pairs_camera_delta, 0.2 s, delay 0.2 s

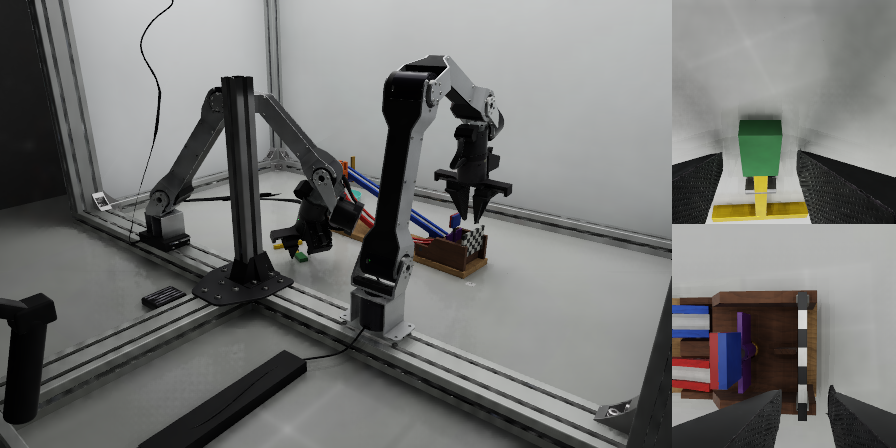R 284 -15 1066, 10 88 46, 72 25 -64, 26. L -82 67 1176, -23 65 73, -89 16 -42, 43. Camera 500, 0 -93 -36

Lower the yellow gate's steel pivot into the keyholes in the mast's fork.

R: grip=-1 | L: position x=-1 y=+0 z=+2 rotation rx=+0.0 ry=+0.0 rz=+0.1 grip=-43
